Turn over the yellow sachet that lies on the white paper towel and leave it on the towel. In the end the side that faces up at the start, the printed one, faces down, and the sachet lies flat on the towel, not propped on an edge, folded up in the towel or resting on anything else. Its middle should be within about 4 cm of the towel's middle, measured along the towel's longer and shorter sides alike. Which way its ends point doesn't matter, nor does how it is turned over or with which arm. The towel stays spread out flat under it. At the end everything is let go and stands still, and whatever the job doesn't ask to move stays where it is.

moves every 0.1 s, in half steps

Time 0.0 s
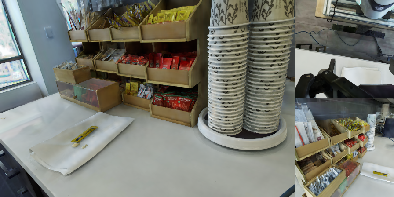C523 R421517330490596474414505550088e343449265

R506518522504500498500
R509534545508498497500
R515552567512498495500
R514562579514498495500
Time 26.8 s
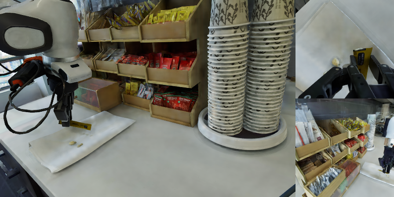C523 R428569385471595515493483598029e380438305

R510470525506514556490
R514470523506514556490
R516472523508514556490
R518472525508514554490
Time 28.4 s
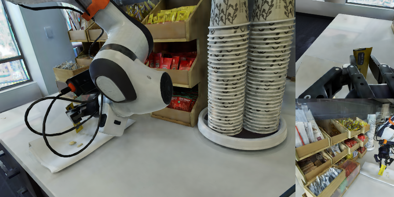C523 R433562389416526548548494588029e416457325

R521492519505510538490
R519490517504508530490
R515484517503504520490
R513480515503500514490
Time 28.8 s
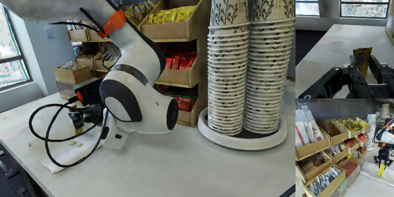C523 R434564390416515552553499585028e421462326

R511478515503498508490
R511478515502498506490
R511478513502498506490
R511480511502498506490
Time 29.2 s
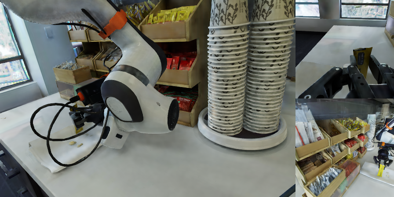C523 R434563390416515552553499585028e422463327

R509480511502498506490
R509480511502498506490
R509482511502498506490
R509482511502498506490
R509482509502498506490
R509482509502498506490
R511482509502498506490
R511482509502498506490
R511482509502498506490
R509482509502498506490
R509482509502498506490
R509486509
R509488509
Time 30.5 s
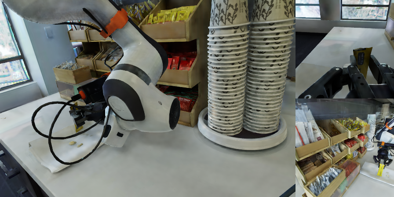C523 R435562391415513552552499585028e422463327

R507490508
R506492506
R504494506
R504494504
R504492504
R504492504
R504498504
R504502504
R502508504
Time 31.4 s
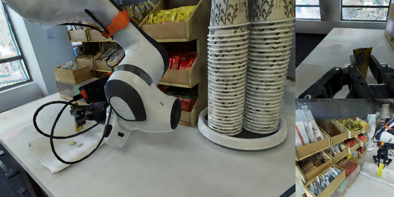C523 R435562391415513551552500586028e423464327

R504510506
R504512506
R504510506
R504510506
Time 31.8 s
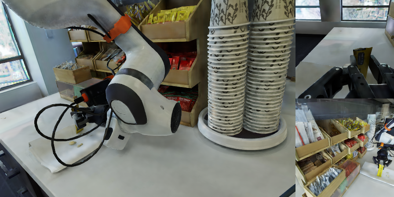C523 R435564391415512551552501586028e423465328

R504510506
R500500500500500500490
hold
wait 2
R500500500500500500540
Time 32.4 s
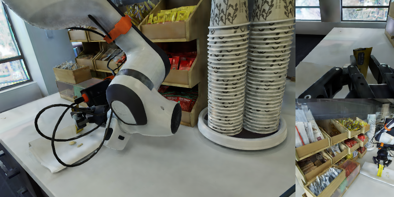C523 R435564391415512551552501586028e424465328

R500500500500500500540
R500500500500500500540
R500498500500500500540
R502492498500500500540
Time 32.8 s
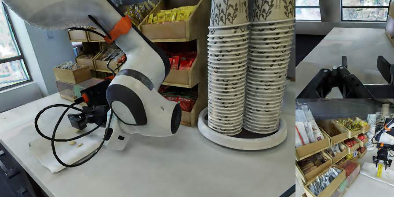C523 R435564391415512551552501586059e424465328

R504486498500500500533
R512458493500500500524
R517430491500500500515
R525398484500500500506
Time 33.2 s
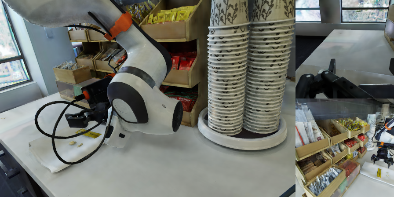C523 R436560391415510552552501585088e423464327

R529378480
R519402483
R509438485
R497470488
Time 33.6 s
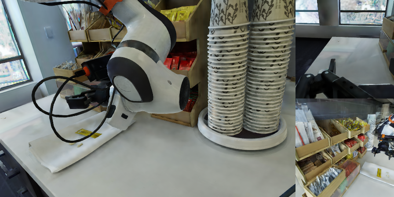C523 R441547390416511553553500585088e420459323

R491492489
R489498487
R489498487
R489498487
R489498487
R489498487
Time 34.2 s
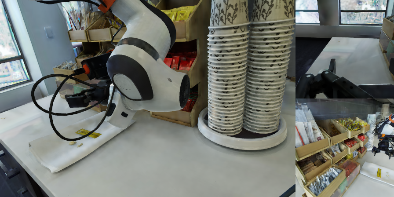C523 R440547390416511552553500585088e419459322

R489498489
R491498493
R494498496
R496496498
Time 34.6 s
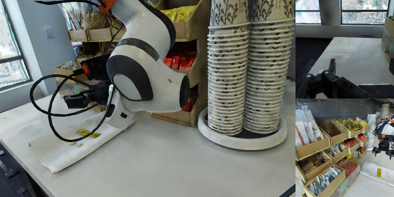C523 R440547389415511552552501585088e419459322

R496496498
R496496498
R496496498
R496496498
R496496498
R496496498
R496498500
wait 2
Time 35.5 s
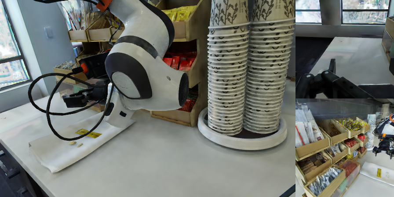C523 R439546388415511551552501586088e419458322

hold
hold
hold
R493518484495502490460
R484534467491502483460
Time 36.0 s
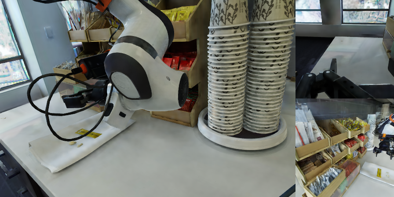C523 R439547387415513551552502586080e418457322

R475554452484504473460
R466562442484504467460
R466556446486504467464
R464558446485504465474
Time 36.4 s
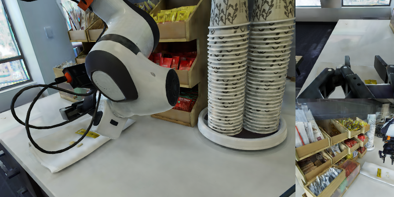C523 R435556379418528550553504585041e412452319

R464562446483506461483
R469552456486504467493
R469554456485504465500
R473554458485504465500
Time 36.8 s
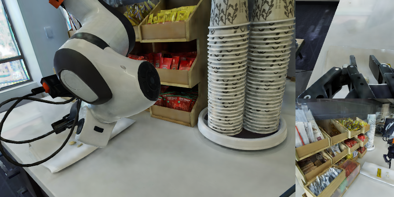C523 R431565372425545548555503583029e405447315

R477550462488502467500
R480544467488502471500
R486538473488502473500
R490534477490502475500
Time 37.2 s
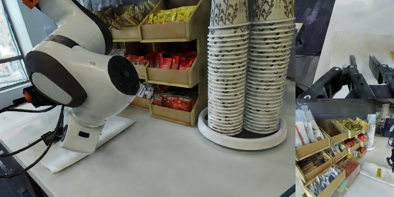C523 R428572367432558545556502582029e398444311

R493528480490502479500
R495524484493502482500
R497518488493502484500
R499518490493502486500
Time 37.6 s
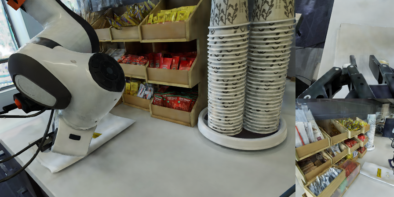C523 R426575365437564544557500582029e395442309

R499518490493502486500
R499518492491502487500
R499516492493500486500
R502510496493500490500
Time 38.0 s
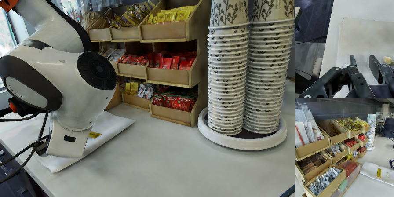C523 R425578364440568542558500582029e393441308

R504506500495500492500
R506504502496500494500
R506504502
R504504502
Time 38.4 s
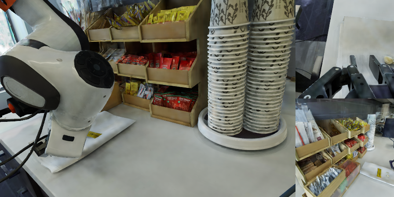C523 R425578364441569542557500582029e392441307

R504504502
R504504502
R504504502
R506502502
R504502502
hold
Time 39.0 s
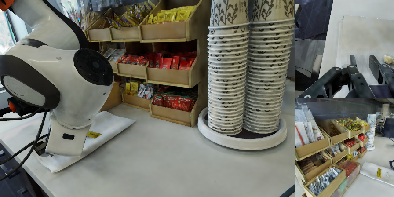C523 R426578364442570541557500582029e392441307

hold
R502504498
R502508498
R502510498
R502512500
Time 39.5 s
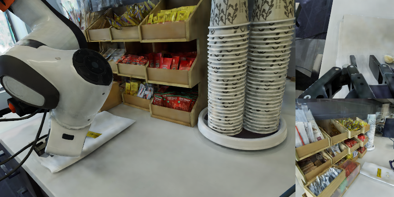C523 R426579364442571541557500582029e392441307

R502514500
R504516502
R504518502
R504520502
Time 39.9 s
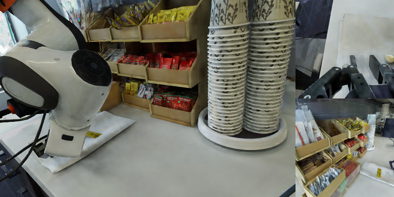C523 R425579363442571540557500582029e392441307

R504522502
R504522504
R504522504
R504522506
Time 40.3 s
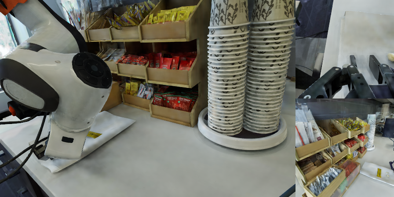C523 R425581363442572539557501582029e393441308

R506522506
R507522508
R507524508
R500500500500500500500
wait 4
R500504500
R502508498
R508508493500494500500
R511508491500490500500
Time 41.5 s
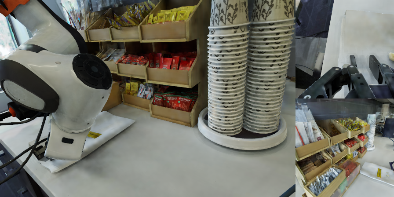C523 R425581363442572539557501582029e393441308

R517506487500484500500
R523506486500482500500
R521506486502484502500
R521506488502484504500
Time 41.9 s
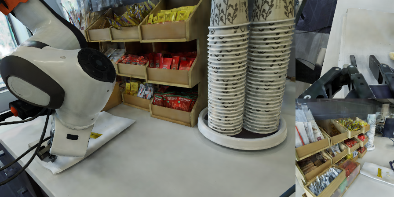C523 R427581361442574534552501585029e393442309

R523506488504482506500
R521506490505484508500
R521506490505486508500
R519506491505488508500
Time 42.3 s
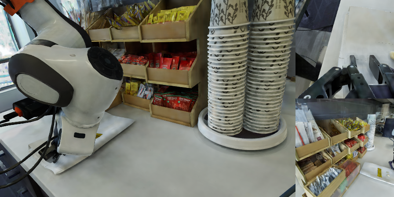C523 R428581360440574531547502588029e395442310

R518506493502490506500
R516506493502492506500
R514506495504494506500
R512506495504496506500
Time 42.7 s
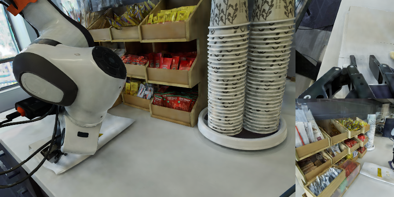C523 R429581360439574530546502589029e396443311

R510506495504496506500
R510506495504496506500
R510506495504496506500
R510506495504496506500
R510506495504496506500
R510506495502496506500
R510506497
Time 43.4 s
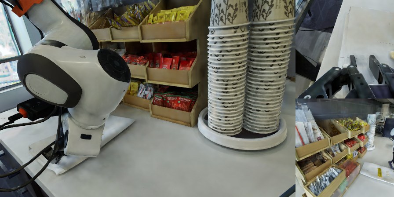C523 R429581359437572530544501590029e397443311

R508506499
R506506500
R504506500
R504506500
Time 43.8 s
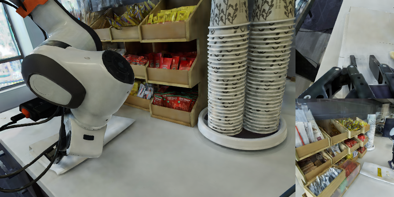C523 R430581359436571530544501590029e398444312

R504506500
R504496500
R504486500
R506462498
R506438496
R510398493500502500540
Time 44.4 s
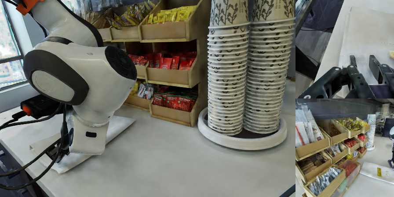C523 R431579358436571528542502591030e397443311

R514366493500504500540
R515360491500504498540
R515366489500506498540
R503406492500504498538
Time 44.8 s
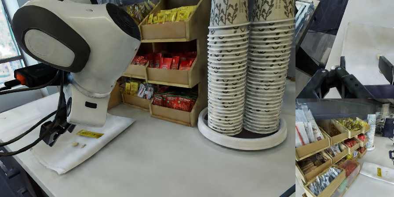C523 R435562357437572529542501591064e391440304

R496442496500504500529
R488472499498502502519
R486484501498502502510
R486488501
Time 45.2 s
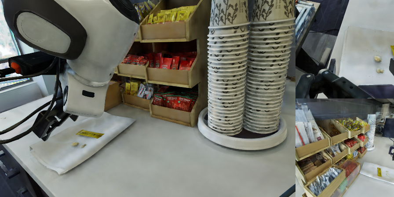C523 R436558356437572530543500590088e388439302

R488488503
R488488503
R488488503
R488488503
R488488503
R488488503
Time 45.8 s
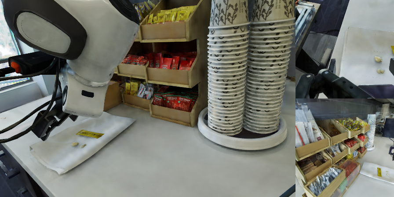C523 R435558356437572529543501590088e388439302

R490488503
R492490503
R492492503
R492494503
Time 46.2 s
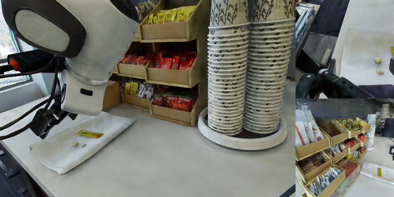C523 R435557356437571530544502590088e388439301

R492496501
R492498501
R494500500
R496502500
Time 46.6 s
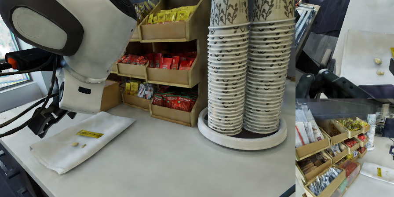C523 R435557356437572530544501590088e387439300

R496502500
R496504500
R496502502
R498502502
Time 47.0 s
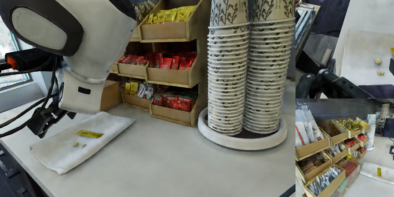C523 R435557356437571530544501590088e387439300

hold
hold
hold
hold
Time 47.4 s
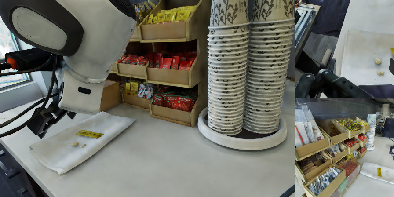C523 R435557356437571530544501590088e387439300

hold
hold
hold
hold
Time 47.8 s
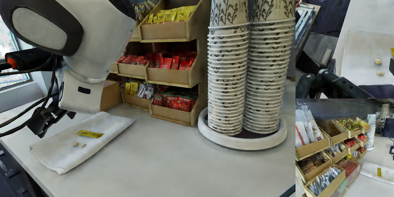C523 R434557356437571529543502590088e387439300

done
